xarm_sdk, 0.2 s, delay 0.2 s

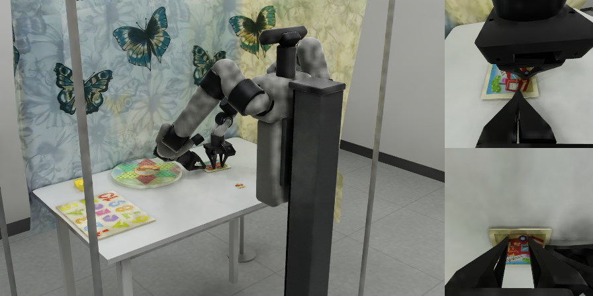R 435 -95 16, 0 0 -100, 17 99 0, 36. L 461 -40 16, -14 -82 -55, -98 21 -6, 0. Camera -1113 1165 818, 72 -60 -34, -64 -77 0
right.set_servo_cartesian([434.6, -95.3, 16.1, 179.9, -0.2, 170.1])
right.set_gripper_position(337)
left.set_servo_cartesian([460.7, -40.4, 16.3, -173.9, -56.4, -107.2])
left.set_gripper_position(0)

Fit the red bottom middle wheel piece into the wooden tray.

right.set_servo_cartesian([434.2, -95.9, 19.3, 179.8, -0.2, 170.2])
right.set_gripper_position(0)
left.set_servo_cartesian([449.8, -31.7, -4.5, -178.5, -54.9, -102.9])
